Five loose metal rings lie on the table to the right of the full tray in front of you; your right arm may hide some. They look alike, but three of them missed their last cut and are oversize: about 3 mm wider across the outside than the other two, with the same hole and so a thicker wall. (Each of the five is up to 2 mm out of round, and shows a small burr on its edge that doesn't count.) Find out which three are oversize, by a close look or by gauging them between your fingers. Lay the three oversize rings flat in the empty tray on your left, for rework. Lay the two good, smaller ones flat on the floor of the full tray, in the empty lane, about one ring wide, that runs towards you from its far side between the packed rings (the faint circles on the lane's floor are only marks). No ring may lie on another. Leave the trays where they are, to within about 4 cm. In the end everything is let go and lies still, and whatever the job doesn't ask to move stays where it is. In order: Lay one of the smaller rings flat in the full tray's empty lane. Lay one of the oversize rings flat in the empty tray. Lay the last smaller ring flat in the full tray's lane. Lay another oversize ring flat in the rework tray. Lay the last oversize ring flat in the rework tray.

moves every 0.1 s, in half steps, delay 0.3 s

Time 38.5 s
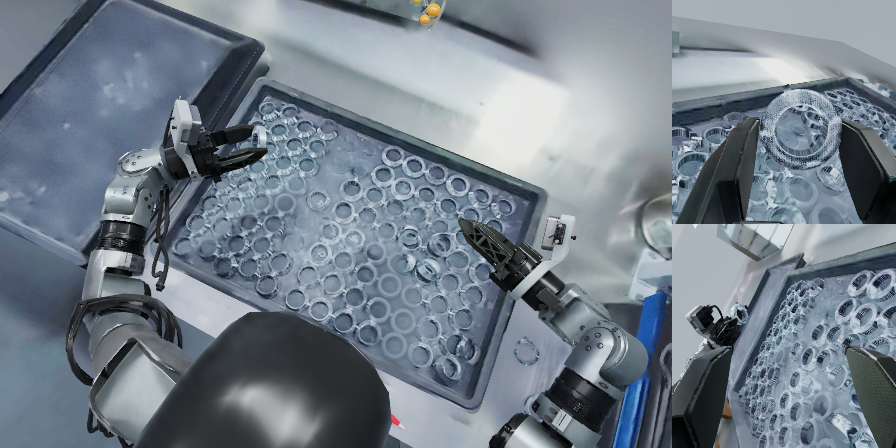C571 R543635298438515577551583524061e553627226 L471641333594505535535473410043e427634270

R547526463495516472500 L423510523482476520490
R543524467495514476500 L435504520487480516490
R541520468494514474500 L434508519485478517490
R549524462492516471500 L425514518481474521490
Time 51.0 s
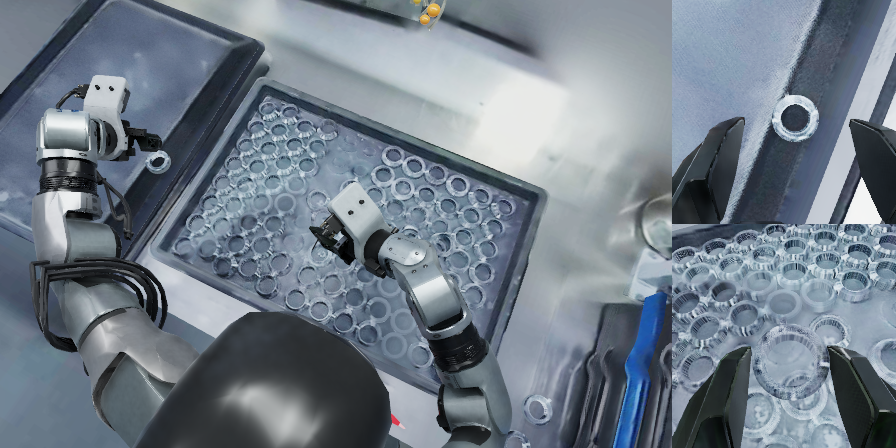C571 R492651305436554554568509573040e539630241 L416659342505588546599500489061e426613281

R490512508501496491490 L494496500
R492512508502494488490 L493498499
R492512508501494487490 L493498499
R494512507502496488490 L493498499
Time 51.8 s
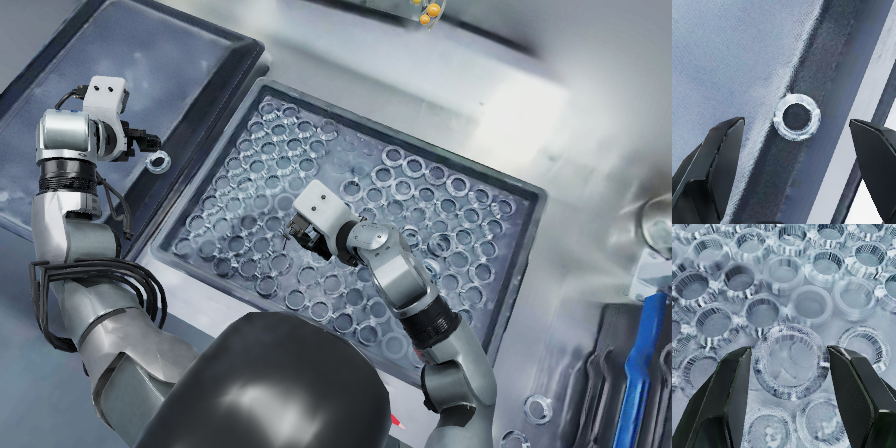C571 R485656306438564545560503580040e535626247 L415660341504589546599500490061e426613281

R503500507 L494496500
R503496507 L493498499
R503496507 L493498499
R501496508 L493498499
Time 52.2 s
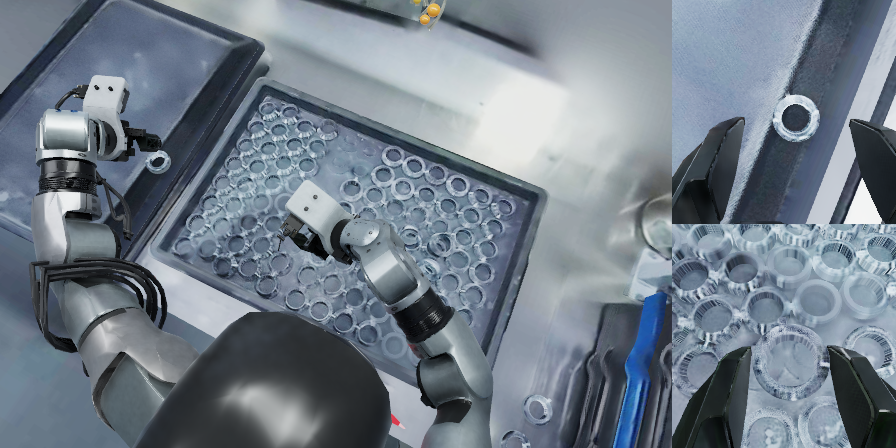C571 R484658306439568542558501581040e533625249 L416659342505588547599500489061e426613281

R501496508 L496496500
R503496507 L496496500
R503494507 L496496500
R503494507 L494498500
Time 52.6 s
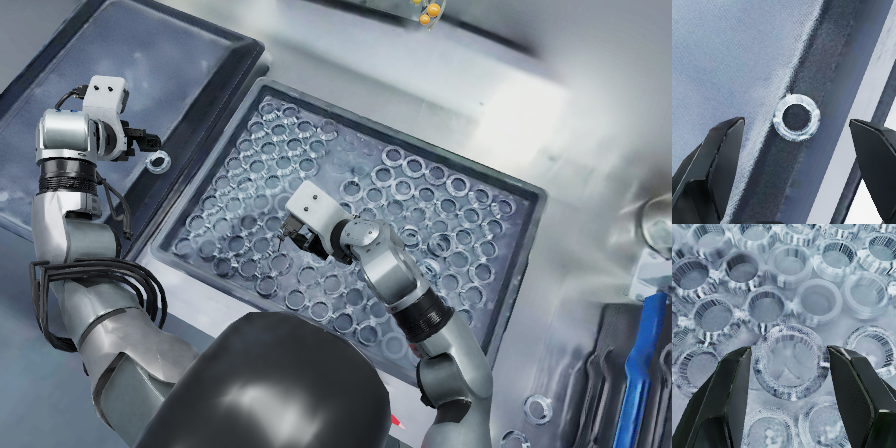C571 R484658306439568542558502582040e533625249 L416659341505588546599500490061e426613281

R503494507 L493498499
R501494508 L493498499
R500494506 L493498499
R503494507 L496496500
R503494507 L496496500
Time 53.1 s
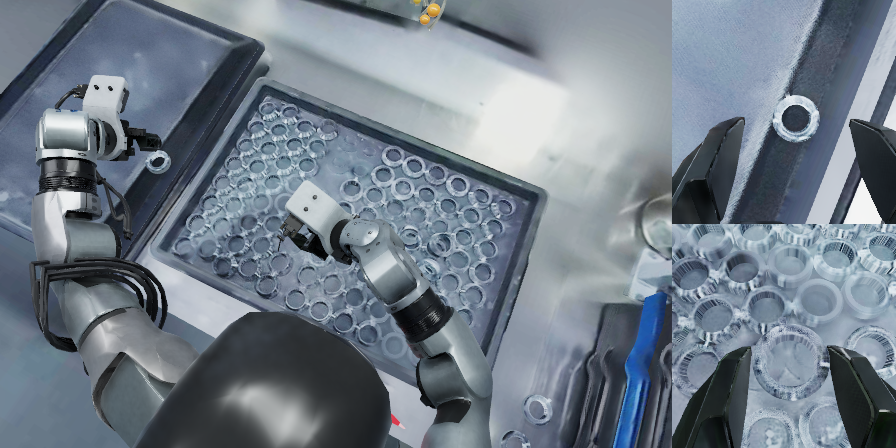C571 R484658306439568542558502582040e533625249 L416659341505588546599500490061e426613281

R503494507 L496496500
R503494507 L496498500
R501494508 L496496500
R500496506 L496496500
R502498504 L496496500
L496496500
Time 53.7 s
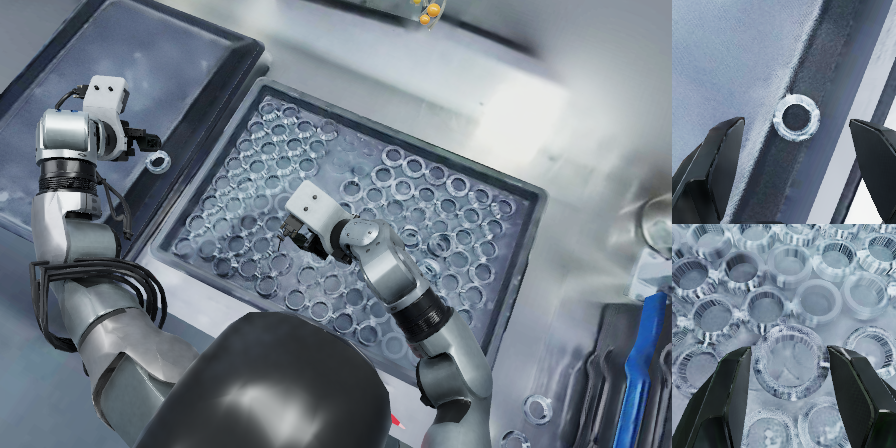C571 R484658306440568542558501581040e533625249 L416659341505588546599500489061e426613281

L496498500
L496498500
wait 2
L496498500
L496498500
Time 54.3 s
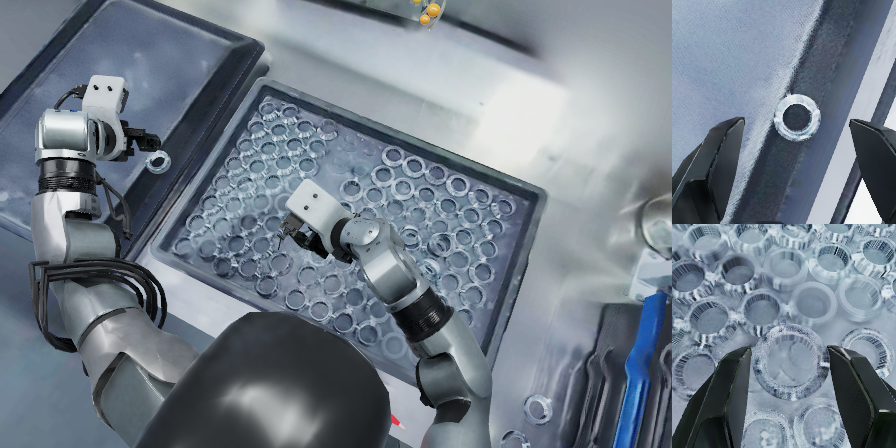C571 R484658307440567543558500581040e533625249 L415659341504588546599500490061e426613281

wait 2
R496518500
R493538499
R496548500
R498546501
R501534502
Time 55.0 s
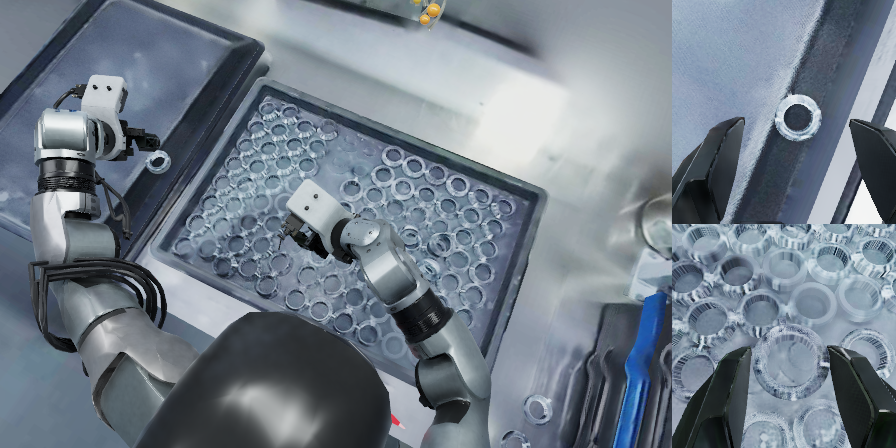C571 R484659306439567543558501581040e533626248 L415659341504588547599501490061e425613281

R500526500
R500516500
R498508501
R500504500499500498514
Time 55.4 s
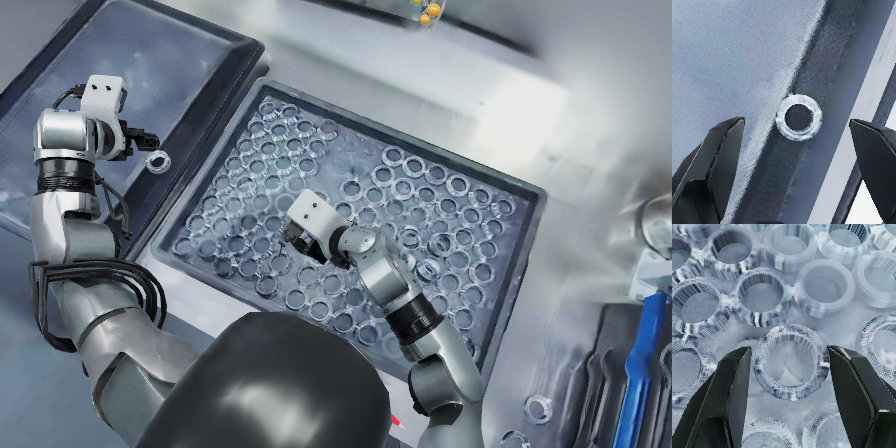C571 R483666306439567543558501581040e531629247 L415659341504588547600501490061e425613281

R500504500499500498509
R499504498499500498507
hold
hold
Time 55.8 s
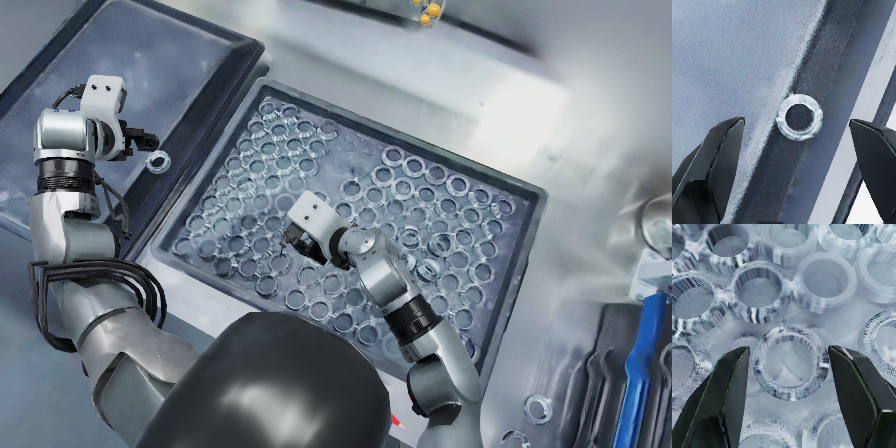C571 R483667307439567543559501581046e531629247 L415659341504588547600501490061e425613281

hold
R500478500502502504500
R502452499501502508500
R512438497505508522500
R524440495505514533500
R538448493506518534513
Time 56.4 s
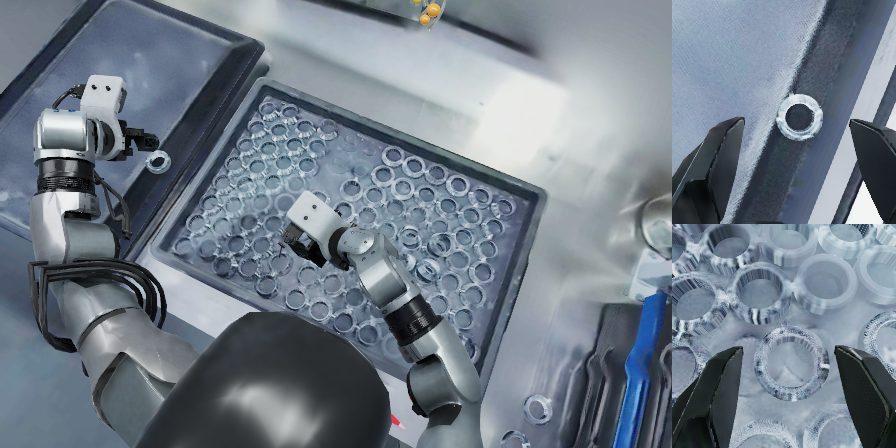C571 R483665307439566544559500581049e532629246 L415659341504588547600501490061e425613281

R549452493506520530513
R562460487505524524508
R567466483505526522500
R572470481505526517500
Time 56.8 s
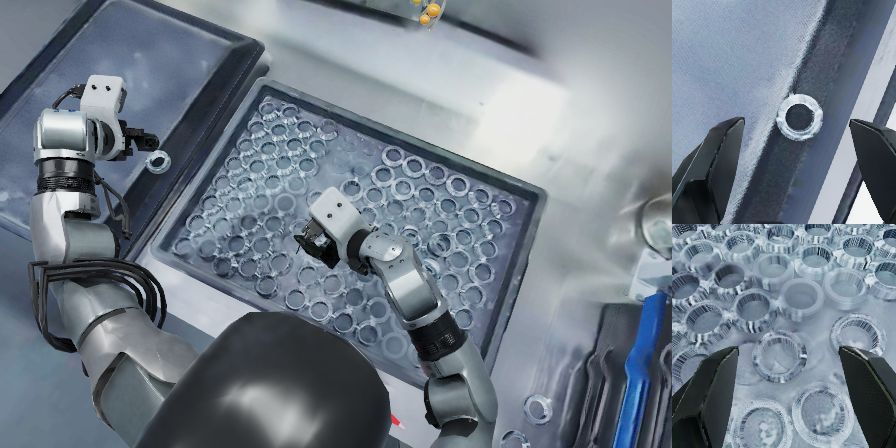C571 R489657306434555551565508575057e537631241 L415659341504588547600501490061e425613281

R576474479504526514500
R556480483502520510500
R557486481500520506500
R563490474500524504500
